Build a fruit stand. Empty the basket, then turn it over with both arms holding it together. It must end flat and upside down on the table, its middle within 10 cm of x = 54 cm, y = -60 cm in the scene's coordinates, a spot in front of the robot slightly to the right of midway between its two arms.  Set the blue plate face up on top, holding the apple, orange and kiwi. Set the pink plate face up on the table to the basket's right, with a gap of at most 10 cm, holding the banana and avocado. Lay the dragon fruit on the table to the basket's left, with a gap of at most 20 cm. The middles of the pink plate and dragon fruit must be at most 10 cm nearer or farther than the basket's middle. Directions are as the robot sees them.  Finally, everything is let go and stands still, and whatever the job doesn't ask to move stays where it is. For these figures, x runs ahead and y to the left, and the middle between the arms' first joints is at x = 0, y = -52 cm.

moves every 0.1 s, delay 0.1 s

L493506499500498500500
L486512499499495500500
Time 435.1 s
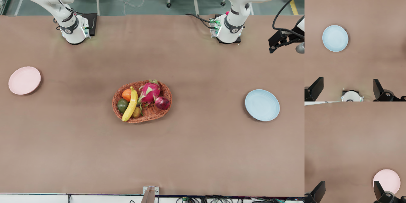C570 R345645335498599489401499512085e361592461 L612638347509599508400509499085e624593455

L466528497498489500500
L448542495498483500500
L433555495497479500500
L426561495497476501500
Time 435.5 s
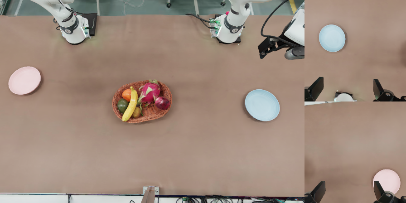C570 R345645335498599489401499512085e361592461 L600647345510599507402511486085e622593454

L425564495497475501500
L427563496498475502500
L428561495498474502500
L428560495498474502500
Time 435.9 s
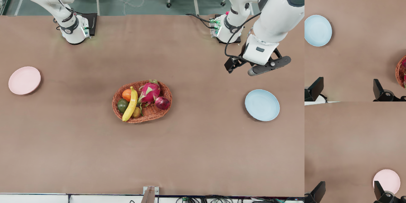C570 R345645335498599489401499512085e361592461 L578666343509599505408510462085e619594450

L427560494498474503500
L427560493498474502500
L428560492498474502500
L429560491497474501500
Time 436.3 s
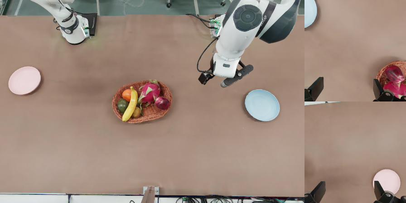C570 R345645335498599489401499512085e361592461 L555684343504600505420507440085e614597441

L430560489497475500500
L431559487497475499500
L429558485497475499500
L427557482497475500500
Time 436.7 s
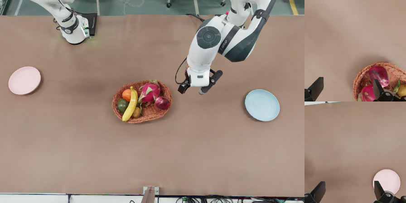C570 R345645335498599489401499512085e361592461 L534703343502600504438505421085e607603430

L426557481497475500500
L426558480497475500500
L448540481497482499500
L470523482497489499500
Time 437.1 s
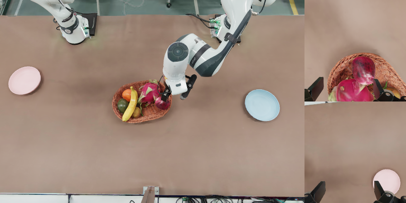C570 R345645335498599489401499512085e361592461 L512721342500600504458504409085e597613420

L489506483497494499500
L500494484497496499500
L503491487497497499500
L502492491497498498500
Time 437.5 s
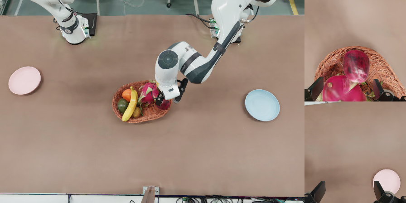C570 R345645335498599489401499512085e361592461 L509724339499600504462503408085e593618416

L502495496
L502498500
L501500502
L501500502
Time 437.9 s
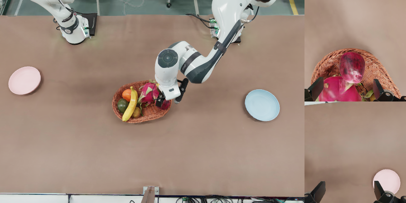C570 R345645335498599489401499512085e361592461 L509722337501600501463501407085e593618416

hold
hold
hold
hold
R508505500500501500475 L498511499
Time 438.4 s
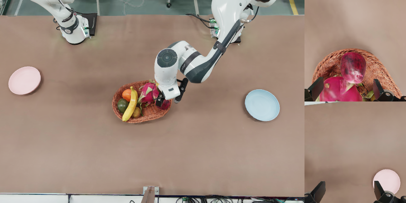C570 R345645335498599489401499512085e361592461 L509722337501600501463502407085e593618416

R515509500500501500475 L496522498
R536522501501503499475 L496543498
R555533501501505499490 L495562497
R571543502501506499500 L494569497
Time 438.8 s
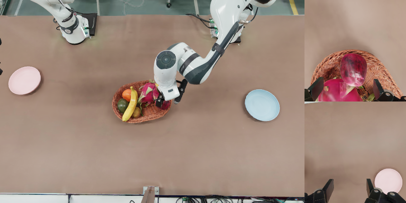C570 R352650335498600491401499514060e362592461 L510729337503600501463502407085e591621414

R579547503501507499500 L495568498
R579549504501507499500 L496547499
R578549504501507499500 L497526499
R576549503501507499500 L498508498
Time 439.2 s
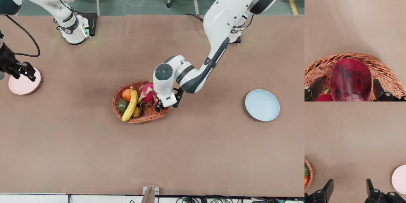C570 R377665335498600493402500519060e365593460 L509746338503600503463504407085e588627410

R575548501501508499500 L498500497
R575548500501508499500 L498499497
R575548499501508499500 L498499498
R575549499501507500500
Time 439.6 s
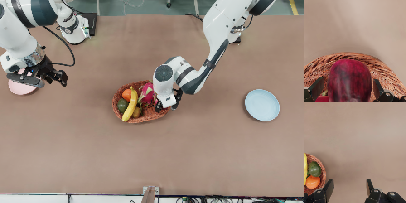C570 R398678336499600495403501525060e368593456 L508746337502600502463503407085e588628410

R575549498501507500500 L500501500
R575549497501507501500 L501501501500500500460
R575547496501507501500 L502501501500500500460
R577546493501507501500 L502501502500500500460
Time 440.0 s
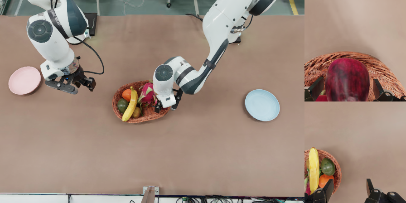C570 R424696339500600498405501531060e373597445 L508746337501600501463502407071e588628410

R578545491501507501500 L502500502500500500460
R580545489501507500500 L502501502501500500460
R581546489501507500500 L502500502501500500460
R582547488501507500500 L502492502501500500460
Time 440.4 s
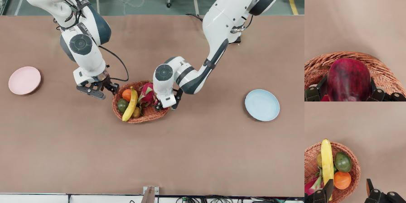C570 R447710340501600501407500537060e381604432 L508746337501600501463502407069e588628410

R582547488501507500500 L502484502
R559533488500506500500 L502462502
R535518486499504500500 L503441502
R514504485498503501500 L517430504500504500490
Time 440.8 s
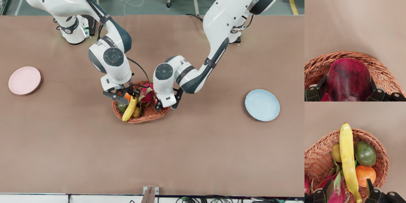C570 R467723340501600504409500541060e389613422 L508741336502600500463501407069e590625412

R502494486498502501500 L529426506499508501490
R499491489497502502500 L556450510498516502490
R499493493498501502500 L579476515497522502490
R499496496 L594496519496525502490
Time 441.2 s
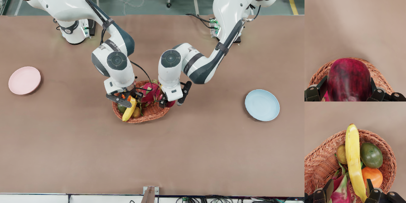C570 R468722337502600502410501543060e390615420 L520723333502600494453496412069e597614419

L599506521495527502490
L598507523494527502490
L594503522493528501490
L592500521492528500490
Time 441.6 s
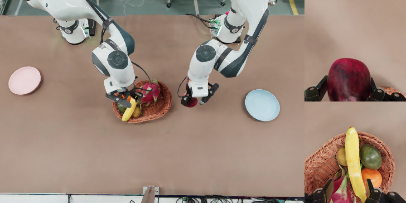C570 R468722337500600501410500543060e390615420 L551728335500599487431490428069e610603429

L591498519491527500490
L591497516490527499490
L592497513490526498490
L592497511489526497490
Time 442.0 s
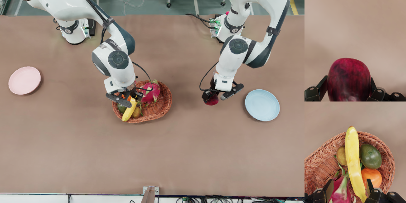C570 R468722337500600502410500543060e391615420 L576730338497598479416486448069e618598438

L587497509489525497490
L562495507492518497490
L555495505492517497490
L538493502494514497490
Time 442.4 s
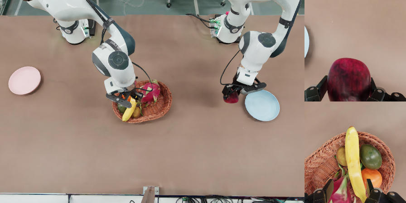C570 R468722337500600502410500543060e391615420 L604732341495595471406486470069e623595444

L552494500491518497490
L570496501490520495490
L576497500489521495490
L573497501489520494490
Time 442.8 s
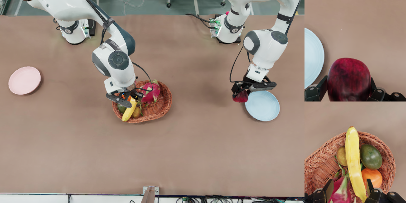C570 R468722337500600502410500543060e391616420 L619733342493594466402487485069e624595445

L574498501489521494490
L565498500490519494490
L569497497489521494490
L558496492489518495490
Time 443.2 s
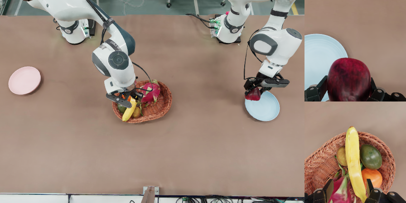C570 R468722337500600502410500543060e391616420 L637735345494592461400493500069e627595445

L564497489488520495490
L547496485490516497490
L557499483489518497490
L538499481492513498490
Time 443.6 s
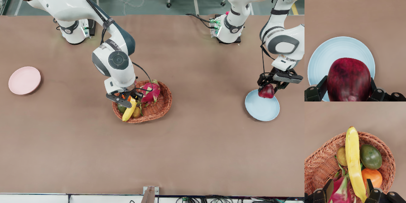C570 R468722337500600502410500543060e391616420 L654735348492589456401499515069e630595445

L524500480494509499490
L508501478496505501490
L498501478496503501490
L497500479496503501490
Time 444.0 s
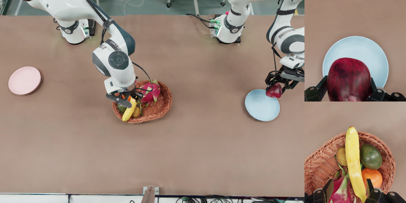C570 R468722337500600502410500543060e391616420 L662735348491588453403502522069e632595444

L497500479496502501490
L498500481497502501490
L499501486
L500501493
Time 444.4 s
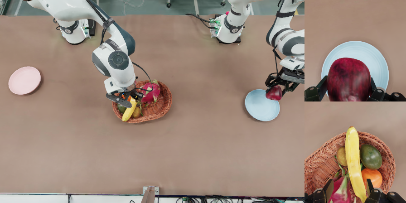C570 R468722337500600502410500543060e391616420 L661734344489587451403501524069e632596442

hold
L501499501
L500497503
L500497503
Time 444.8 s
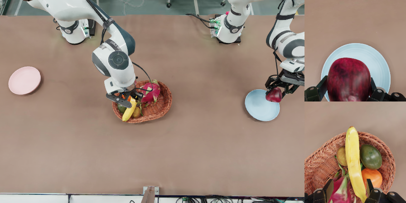C570 R468722337500600502410500543060e391616420 L661735342489587451403501524069e633597440

L500497502
L499497502
L499497502
L498497502
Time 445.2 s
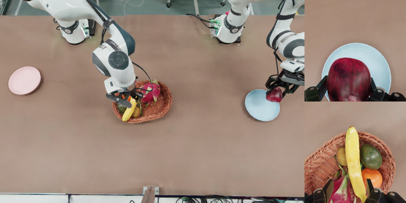C570 R468722337500600502410500543060e391616419 L662735342489586451403501524069e633597440

L498497502
L498497502
L499497502
L499497502
R498510501 L496504502
R496521502 L494512502
R496542502 L494531502
R496559502 L496548502
R497564502 L499559502503500500490
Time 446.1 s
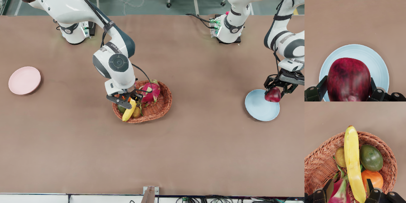C570 R467730336500600502410500543060e392618417 L659738343488585448403502524069e633598437

R499562502 L503563498504500499490
R500540502 L507550494504500499490
R500520501 L508535491504500499490
R500504501 L508523492
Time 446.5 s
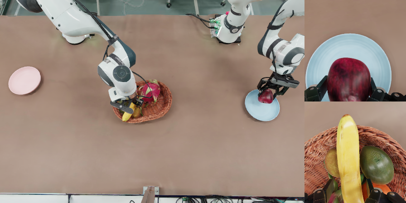C570 R467747337500600503409499541060e394623413 L658750344488586450403501525069e634601430

R499496500 L507514493
R499495500 L506512495
R499495500 L505512497
R499495500 L505512498502500499514
